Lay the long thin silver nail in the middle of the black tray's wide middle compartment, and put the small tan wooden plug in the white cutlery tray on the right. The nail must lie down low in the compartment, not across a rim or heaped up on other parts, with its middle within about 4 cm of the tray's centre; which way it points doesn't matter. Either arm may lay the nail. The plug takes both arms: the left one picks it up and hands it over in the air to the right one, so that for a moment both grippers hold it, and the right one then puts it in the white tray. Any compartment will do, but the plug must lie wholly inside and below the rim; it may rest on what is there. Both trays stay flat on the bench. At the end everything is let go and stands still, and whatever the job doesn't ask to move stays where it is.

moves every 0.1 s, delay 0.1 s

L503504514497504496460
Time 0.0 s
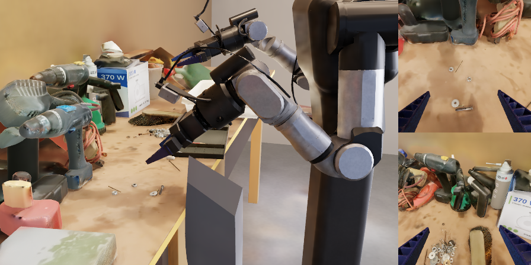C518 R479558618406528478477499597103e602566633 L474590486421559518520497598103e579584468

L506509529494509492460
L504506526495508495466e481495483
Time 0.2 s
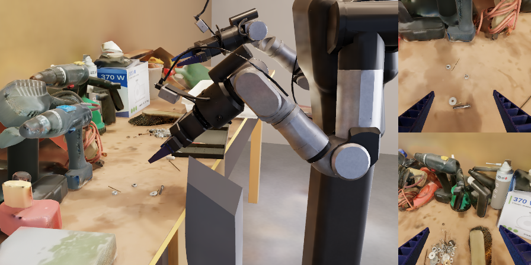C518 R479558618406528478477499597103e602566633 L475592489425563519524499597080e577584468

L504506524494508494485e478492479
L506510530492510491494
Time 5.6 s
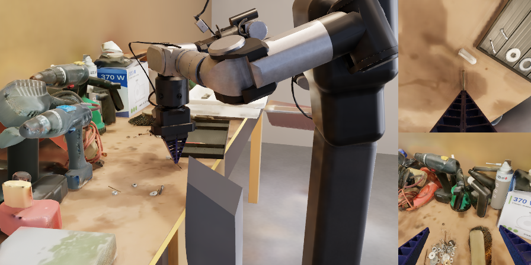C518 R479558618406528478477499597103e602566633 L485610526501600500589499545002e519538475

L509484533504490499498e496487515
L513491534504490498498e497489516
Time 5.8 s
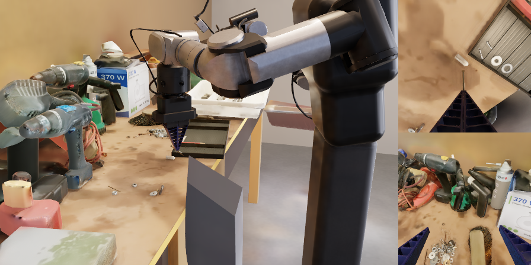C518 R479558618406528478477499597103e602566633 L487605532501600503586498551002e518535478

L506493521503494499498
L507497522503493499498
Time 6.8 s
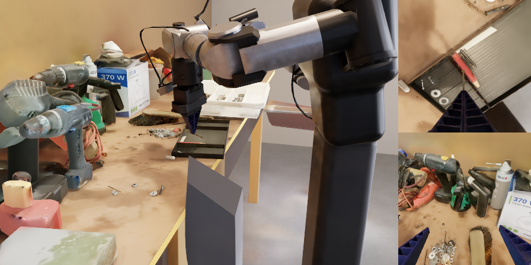C518 R479558618406528478477499597103e602566633 L497603560504599517562484577002e519533491

L510499530507483497498
L509503525506483497498
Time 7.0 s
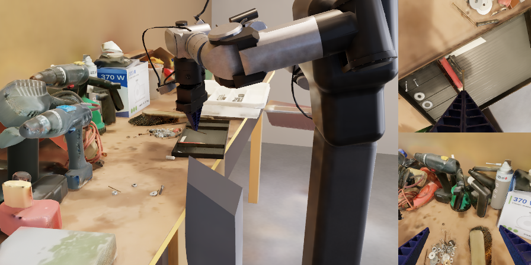C518 R479558618406528478477499597103e602566633 L499602566503598522550480584002e520534493

L509505522507482497498
L508506520507482497498
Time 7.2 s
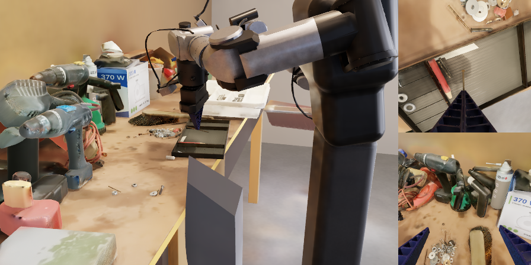C518 R479558618406528478477499597103e602566633 L500603571502596527538475589002e520536494

L506507516506483496499e501506494
L506507514507483496498e500506492
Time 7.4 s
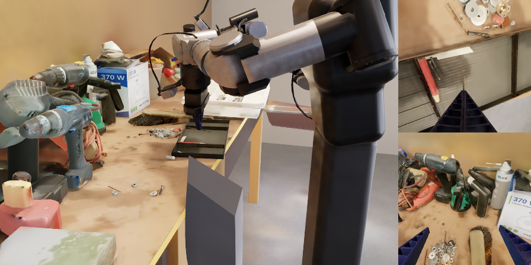C518 R479558618406528478477499597103e602566633 L502605575500595532525469592002e521539493

L503507509506483498498
L504508508506483497498
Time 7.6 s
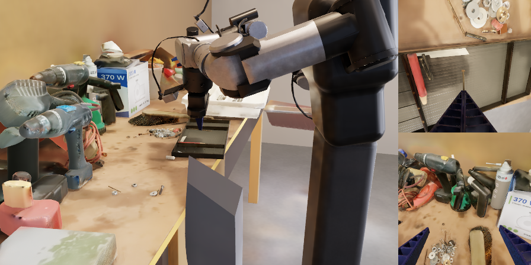C518 R479558618406528478477499597103e602566633 L502606578498593536511464593002e521540491

L504507507507483497499
L503506505506483497499
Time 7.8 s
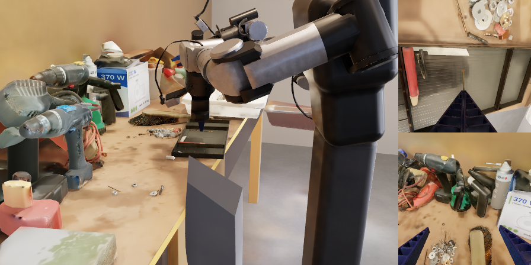C518 R479558618406528478477499597103e602566633 L503608580495591540498460592002e522543489

L503503503503491498499
L503502503502496499499
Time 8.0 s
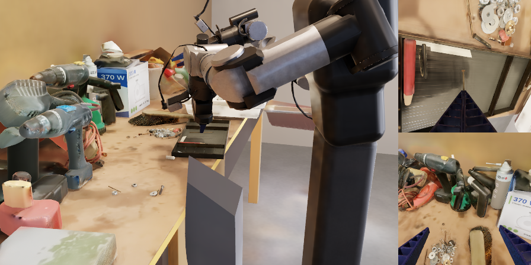C518 R479558618406528478477499597103e602566633 L503609581492590542487457589002e523546487

L501503504503495499498
L502503503502496499499
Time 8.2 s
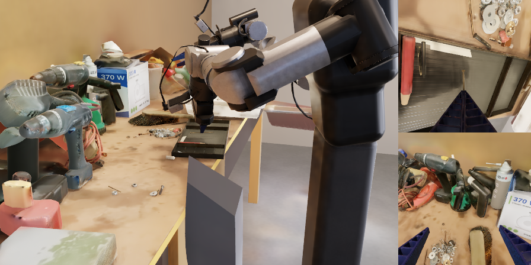C518 R479558618406528478477499597103e602566633 L503609582491589544484455588002e523546487

L502503502e498495500
L502503503e497493502
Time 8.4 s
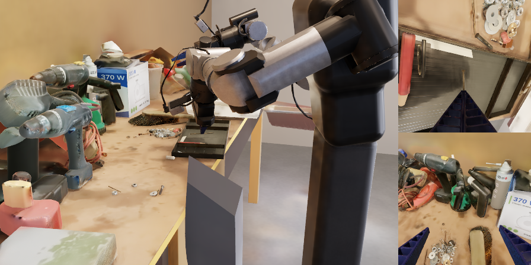C518 R479558618406528478477499597103e602566633 L504610582491589545481454587002e523547487

L500503502
L500503502
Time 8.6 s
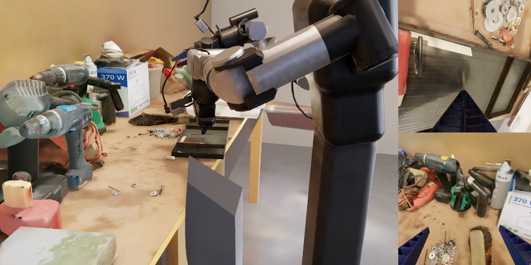C518 R479558618406528478477499597103e602566633 L504611583490589545482454587002e523546487

L501501502
hold
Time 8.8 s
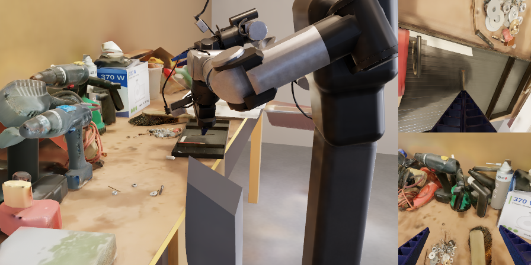C518 R479558618406528478477499597103e602566633 L504611583491589544482455587002e523546487

hold
hold
L500497500500500500516
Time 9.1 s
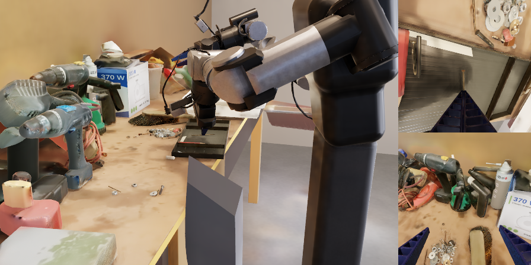C518 R479558618406528478477499597103e602566633 L504612583491589544481455587002e523546488

L500496500500500500517
L496480493497503500512
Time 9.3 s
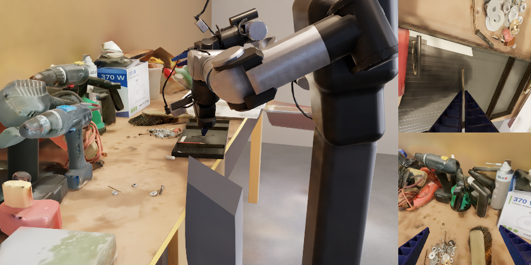C518 R479558618406528478477499597103e602566633 L504611583490589544482455587011e523546488

L492464484494505500500
L485470477494507501500
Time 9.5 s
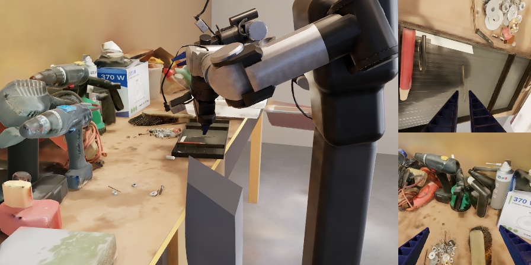C518 R479558618406528478477499597103e602566633 L504607580492591541484458589017e521543487

L484486472493508501500
L483494467492506501500
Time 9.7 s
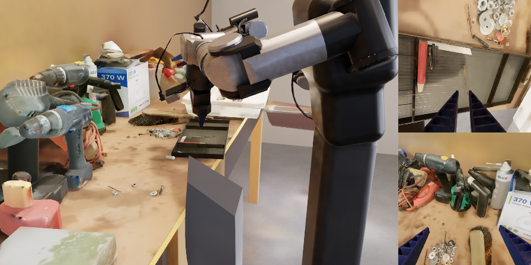C518 R479558618406528478477499597103e602566633 L501602575494593537490462592017e519538486

L489494480495504500500
L489498480495504500500
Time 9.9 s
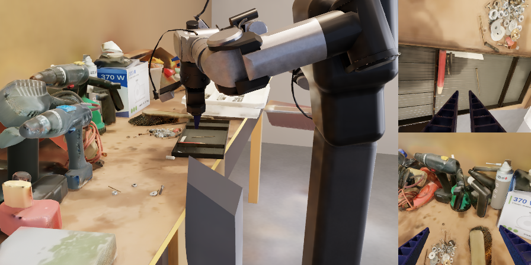C518 R479558618406528478477499597103e602566633 L498601569495594533494467594017e519536484

L487501473493507500500
L483502466492507500500
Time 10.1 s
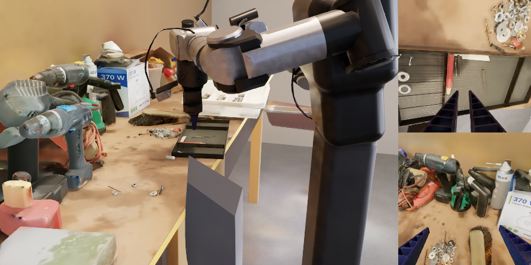C518 R479558618406528478477499597103e602566633 L496601565497596529498471596017e518535484

L488501478495504500500
L488501478495504500500
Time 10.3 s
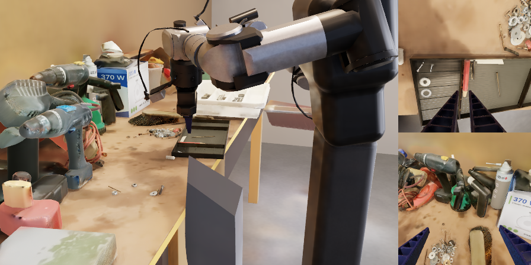C518 R479558618406528478477499597103e602566633 L493601559498597524503476597017e518533483

L488501472493507500500
L484502467492506501500
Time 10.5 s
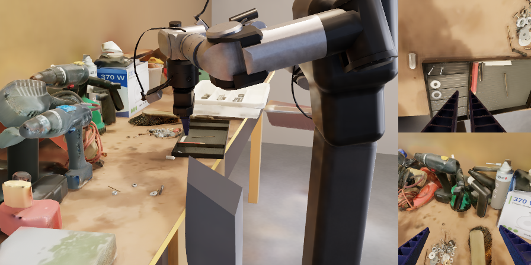C518 R479558618406528478477499597103e602566633 L491602554499598520508480598017e517532482

L489501478495504500500
L492504483495504500500
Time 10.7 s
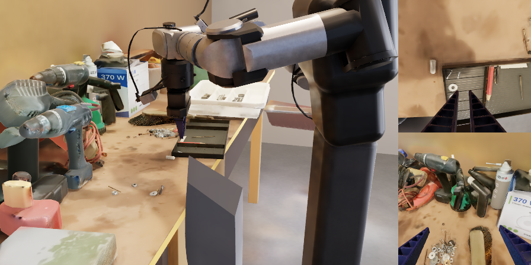C518 R479558618406528478477499597103e602566633 L488602548499599515512485598017e517531481

L492507484494505500500
L493507485494505500500
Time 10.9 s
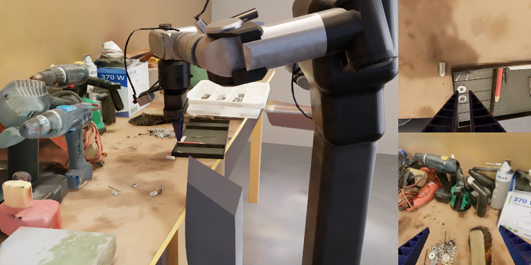C518 R479558618406528478477499597103e602566633 L487603544500599512515489598017e517530481

L494505488495504500500
L495504491497503500500
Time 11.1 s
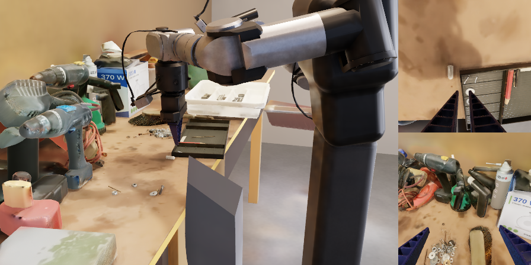C518 R479558618406528478477499597103e602566633 L485605541500600508519492598017e517530483

L496503493498502501500
L497504494498502501500
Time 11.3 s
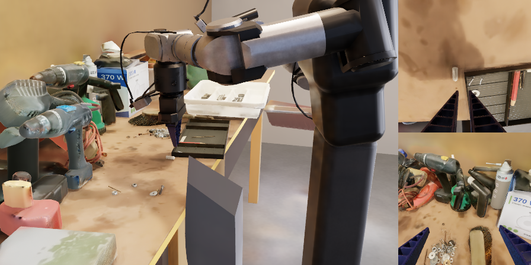C518 R479558618406528478477499597103e602566633 L484606540500600506521494598017e517530483

L498504495497502500500
L498504496497502500500
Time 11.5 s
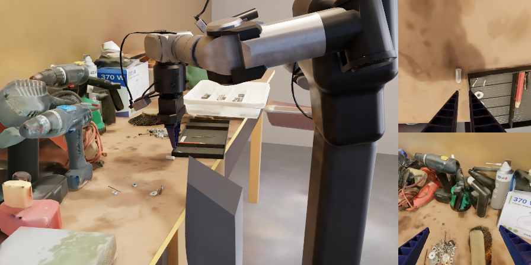C518 R479558618406528478477499597103e602566633 L484607539500600504523496597017e517530483

L498503497
L498503496498502500500
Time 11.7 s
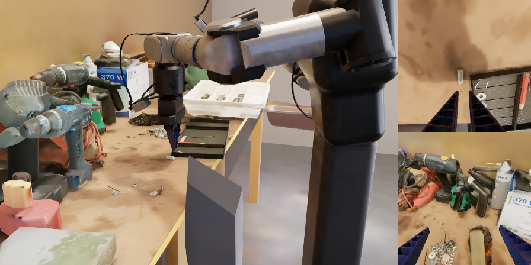C518 R479558618406528478477499597103e602566633 L484607538500600502524498597017e517530484

L498504496498502500500
L499502498
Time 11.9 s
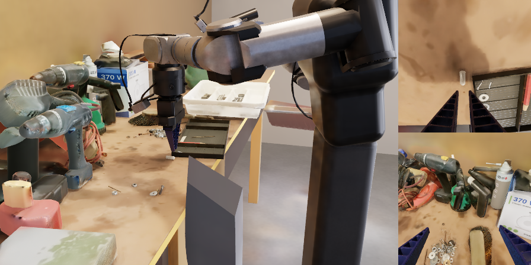C518 R479558618406528478477499597103e602566633 L483608537500600501526499597017e517531485

hold
hold
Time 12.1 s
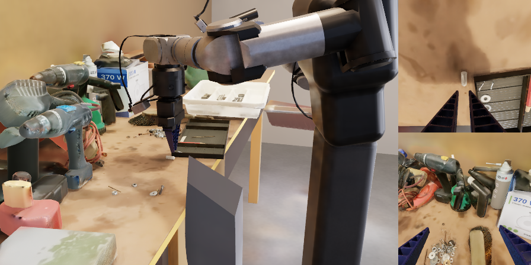C518 R479558618406528478477499597103e602566633 L483609537500600500526500597017e517531485

hold
L499504500
L499508500
L500509500
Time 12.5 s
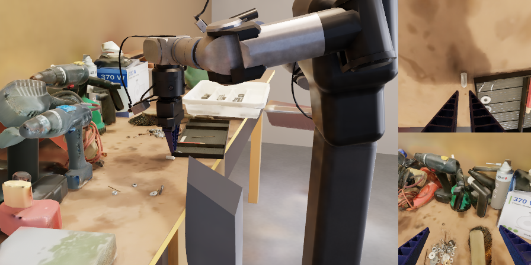C518 R479558618406528478477499597103e602566633 L483609537499600500526500597017e517531485

L500508499
L500505499
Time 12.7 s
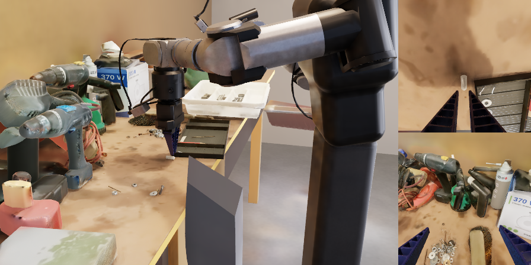C518 R479558618406528478477499597103e602566633 L483611537499600500526500597017e518532486

L501505499
L501506500
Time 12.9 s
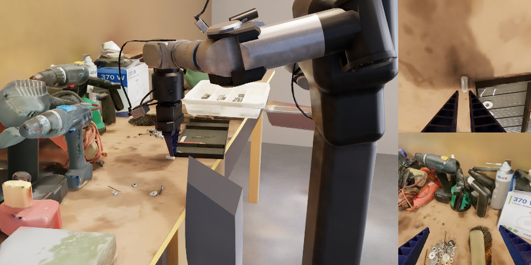C518 R479558618406528478477499597103e602566633 L483612537499600500526500597017e518532486

L501507500
L500506499
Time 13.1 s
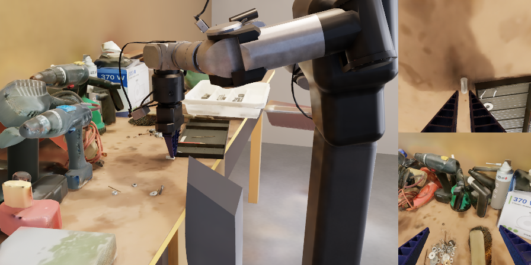C518 R479558618406528478477499597103e602566633 L483613537499600500526500597017e518533486

L500504500
L501502500
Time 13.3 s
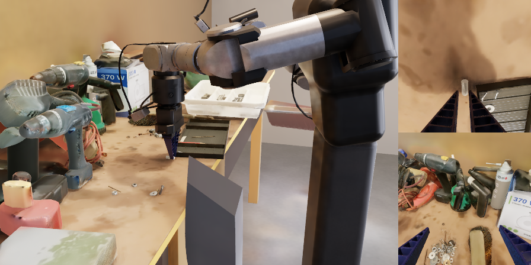C518 R479558618406528478477499597103e602566633 L482614537499600500526500597017e518533486

hold
hold
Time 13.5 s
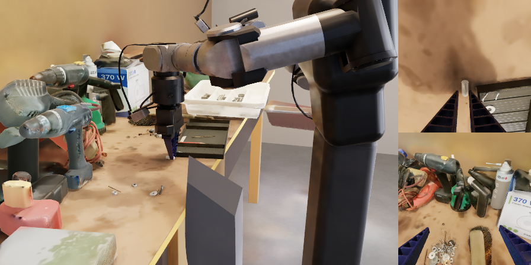C518 R479558618406528478477499597103e602566633 L482614537499600500526500597017e518533486

R506507487497498495460 L501501501500500499482
R511513475494496490460 L501501501500500499482
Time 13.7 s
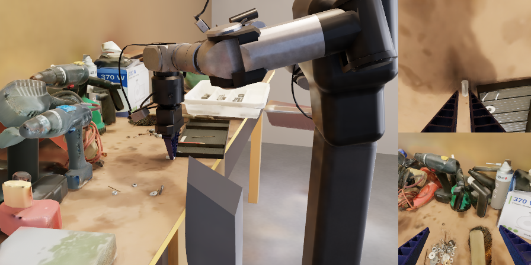C518 R480558617407529478477501597096e602566633 L482614537500600500526500597012e518533486

R511512472494495490460 L501500500500500500493
R511512472494495491465 L501494500502500500493
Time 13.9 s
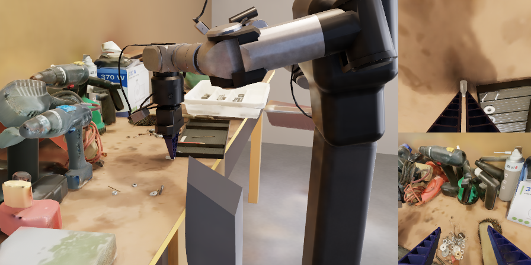C518 R482561611410535474475508596063e601566634 L483614537500600500526500597008e518533487

R512514470494494491477 L500488500503500500493
R513515469494494490492 L500485502504500500493
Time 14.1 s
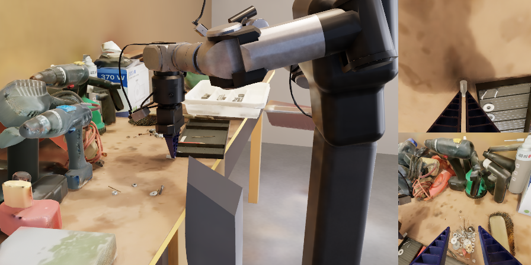C518 R485564606414540469472514595039e600565634 L483613537500600502526498597008e518533485

R508509482497497494500 L500491502
R506509480496496493500 L501485505508499501493
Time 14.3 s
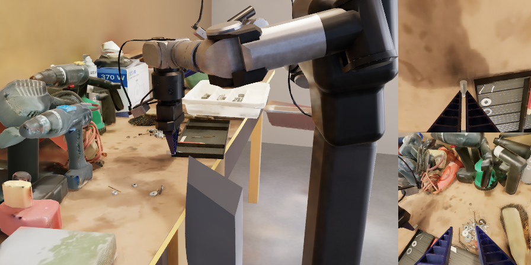C518 R487567600417544464470519593035e599565635 L483610537500600504526496596008e517532482

R507514473492494488500 L502476509514499502493
R505511480494495491500 L501481506511500501493
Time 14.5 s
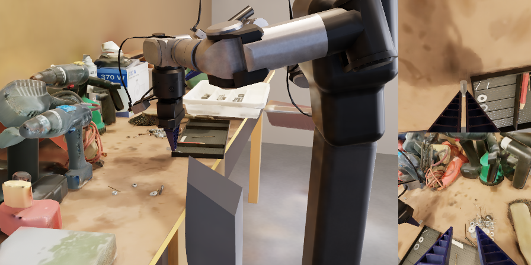C518 R489569596422547460468525591035e597565636 L483607538499599511525489596008e517532478

R502510483494496490500 L505483512512500501493
R503513478492494486500 L506478519516499501493
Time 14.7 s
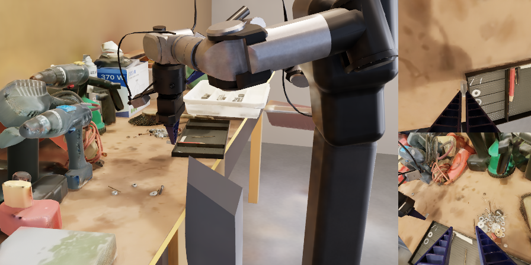C518 R490572592427551455467532589035e594564636 L483603540498598520525481595008e517531473

R501512479491493485500 L507477523518499501493
R500512482490493485500 L508481526518499502493
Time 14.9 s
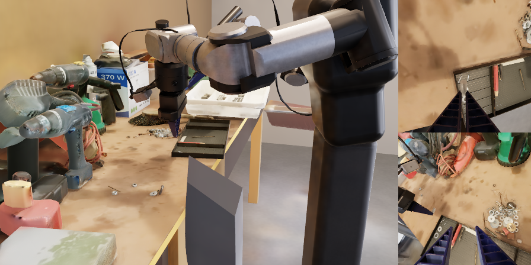C518 R490574587435555448467541585035e589563638 L485598544496595532524470592008e518532468

R499510486491493485500 L509485527518499502493
R499509488491493484500 L509487529518499501493
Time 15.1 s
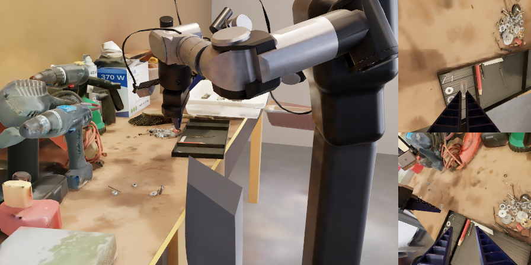C518 R491577583444558440468551580035e583562638 L486595550495590544524458588008e520535464

R498506490491493484500 L509489528517499501493e511524492
R498505492492494486500 L507490525515499502493e511523494
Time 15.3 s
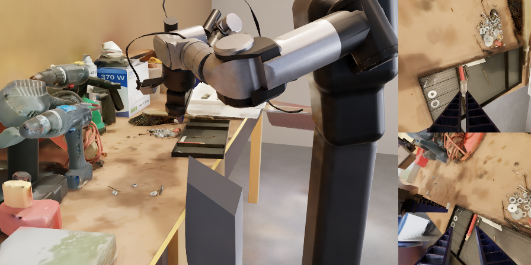C518 R491578580455560434470560574035e577561638 L488592556493583555524447582008e521538461

R498503496494496491500 L506493518511500501493
R499503497495497493500 L504494514509500500493
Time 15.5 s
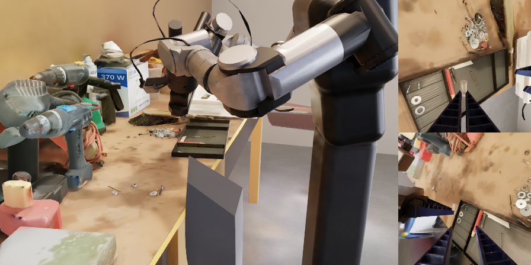C518 R491579579463559429473567570035e572559638 L489590561492577563524440576008e523543460

R499503497495497492500 L504493514510499500493
R499502496495496492500 L505494513509499501493
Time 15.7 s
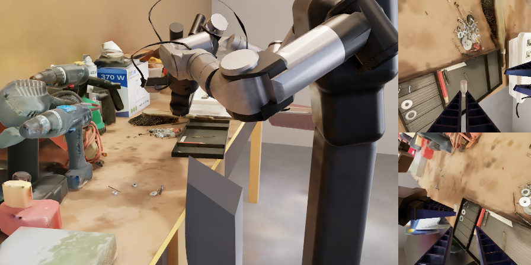C518 R491580578468559426475570567035e569559638 L490589564492572568524435572008e525545459

R499501497496497494500 L503496510507500501493
R499501498498498496500 L502497508505500500493
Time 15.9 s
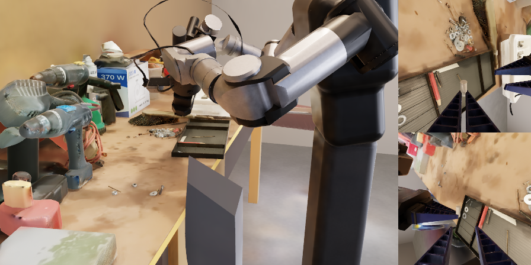C518 R490580578473558423478574564035e566558637 L491588566491568573524431568008e526547458

R500501498498498497500 L501497506505499500493
R500501497498498497500 L501497506506499501493
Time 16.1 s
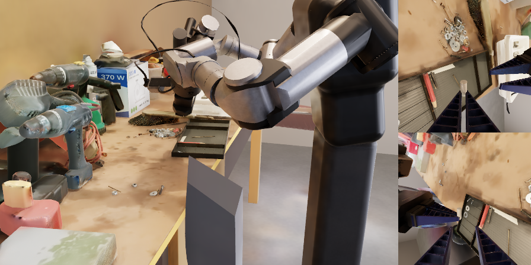C518 R490580578475557422479575562035e565558636 L491587568491565575524428565008e527548458

R500501498498499497500 L501498505506500501493
R500500498498499497500e496494503 L501498505506500500493
